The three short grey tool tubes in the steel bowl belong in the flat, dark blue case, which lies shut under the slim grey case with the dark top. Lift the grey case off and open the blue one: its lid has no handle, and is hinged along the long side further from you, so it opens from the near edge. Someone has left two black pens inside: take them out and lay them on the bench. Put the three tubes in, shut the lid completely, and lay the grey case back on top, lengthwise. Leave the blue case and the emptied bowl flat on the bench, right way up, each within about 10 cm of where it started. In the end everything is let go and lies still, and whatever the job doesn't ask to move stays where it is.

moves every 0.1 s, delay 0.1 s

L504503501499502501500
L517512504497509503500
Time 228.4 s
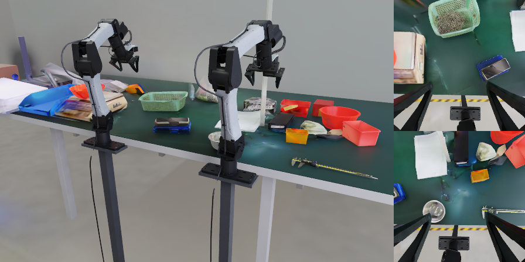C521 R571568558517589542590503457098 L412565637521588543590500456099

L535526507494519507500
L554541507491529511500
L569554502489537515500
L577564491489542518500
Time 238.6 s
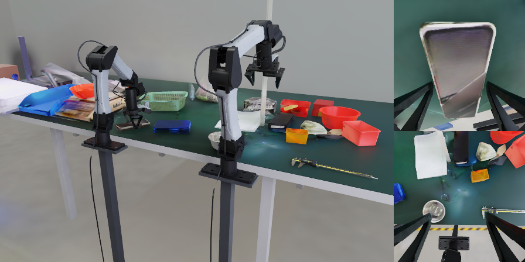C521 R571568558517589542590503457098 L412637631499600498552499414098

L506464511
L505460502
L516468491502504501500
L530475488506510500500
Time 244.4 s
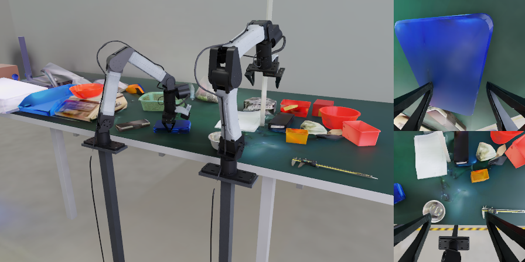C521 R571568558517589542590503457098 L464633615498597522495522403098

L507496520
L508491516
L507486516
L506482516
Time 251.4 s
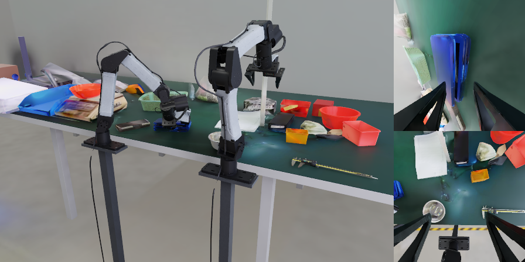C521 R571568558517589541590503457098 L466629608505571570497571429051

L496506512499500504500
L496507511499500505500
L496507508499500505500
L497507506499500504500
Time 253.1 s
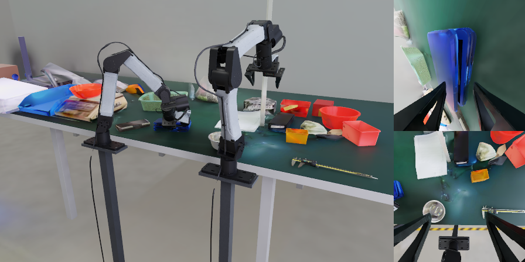C521 R571568558517589541590503457098 L465630612502571570494570429051

L500489511
L500487512
L501487514
L502487514
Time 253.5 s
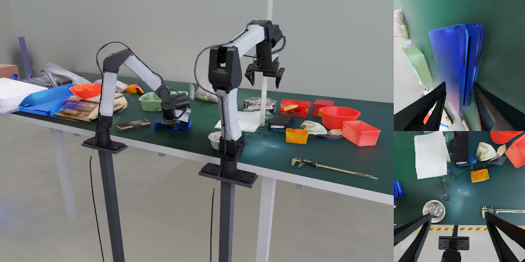C521 R571568558517589541590503457098 L465630616502572569493569428051

L502484516
L502481519503499498500
L502473519504499498500
L503465519505498497500
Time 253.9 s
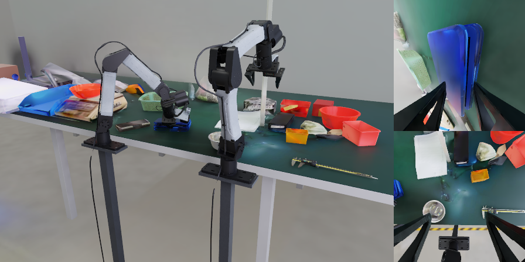C521 R571568558517589541590503457098 L465630618503575566490566426051

L503457518506498497500
L506452517506498495500
L508453516504499495500
L508451519503499494500
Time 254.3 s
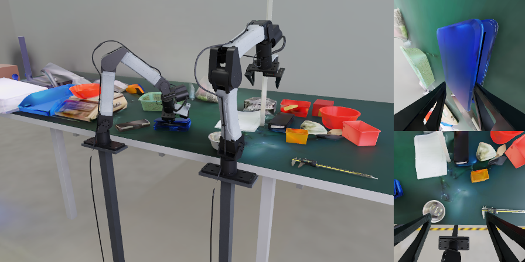C521 R571568558517589541590503457098 L464624621500575566489566425051

L509450524501499494500
L509450527499499494500
L510455531497500493492
L510461533494501493492
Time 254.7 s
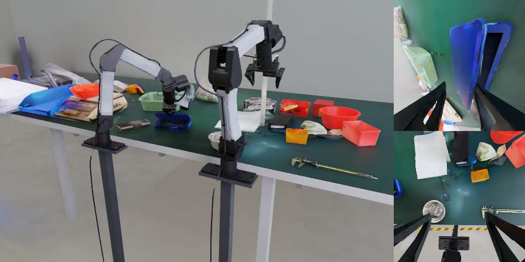C521 R571568558517589541590503457098 L464615627499579562490562422049

L509469536491503492493
L508478538489505492500
L508488539486508491500
L509494539485510491500
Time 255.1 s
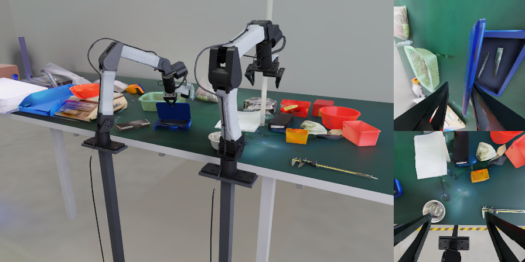C521 R571568558517589541590503457098 L465607639506585553496553416041

L510497538487508493500
L511498536489507496500
L510500529491505498500
L510502526493504498500
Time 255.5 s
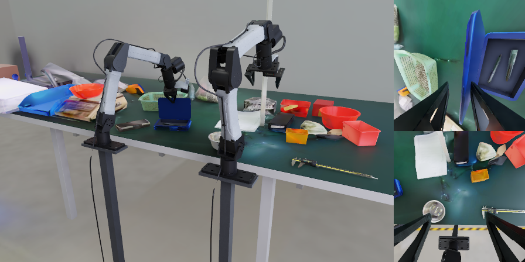C521 R571568558517589541590503457098 L466608652512591539494540409041

L508499515496503497500
L507497508499503497500
L505482496497502498500
L504469488495501499500
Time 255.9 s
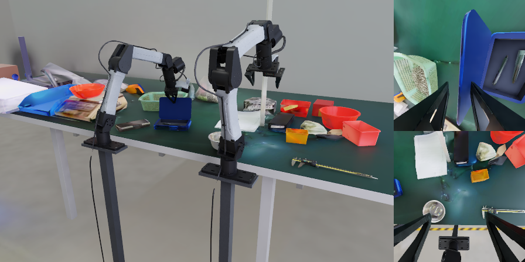C521 R571568558517589541590503457098 L466609656512593534493535406041

L505461480494501498500
L508461474493500496500
L508476464490499497494
L511487457489499497494
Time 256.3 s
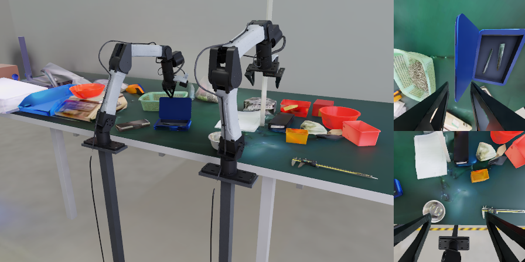C521 R571568558517589541590503457098 L463601651508596525492526404040

L511493461491500497500
L509498460490499497500
L504503456488498499500
L502501463490499499500
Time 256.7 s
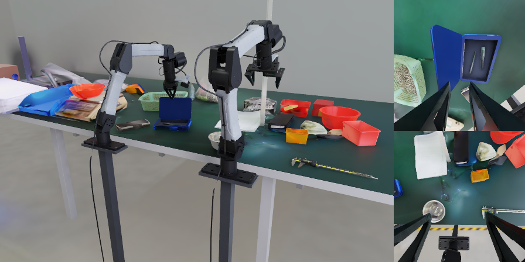C521 R571568558517589541590503457098 L465602640506599514492515401036

L503507466493499499495
L502514468494499500495
L502511474496499499500
L503514479496499499500
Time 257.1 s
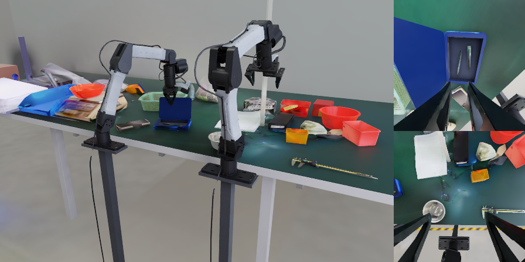C521 R571568558517589541590503457098 L464609631502600505492506400031

L504516484497499499500
L503518483497499500500
L504515484
L504513485497500500500
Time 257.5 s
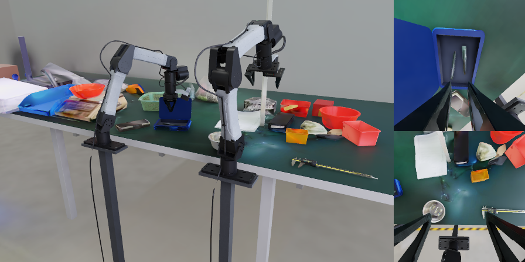C521 R571568558517589541590503457098 L464616628500600503493503400031

L504511487
L504510488
L504510488497500500500
L504509488497500500500
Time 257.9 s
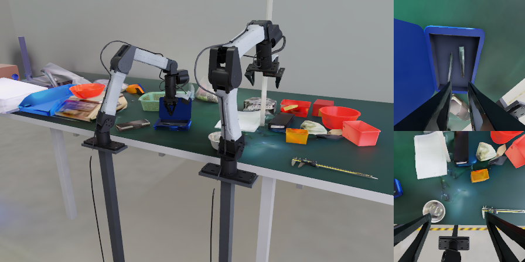C521 R571568558517589541590503457098 L464620627499600502493502400031

L505509489
L504511489497500501500
L503512489496500501500
L504510489497500501500
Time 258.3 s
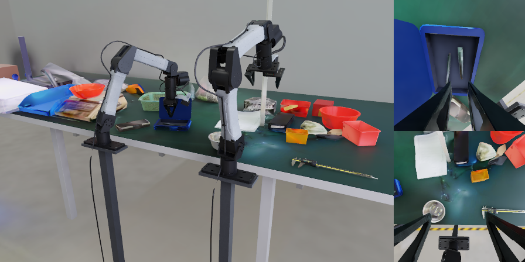C521 R571568558517589541590503457098 L464622626499600502493501400031

L504507490
L504504491
L504503492
L504503492
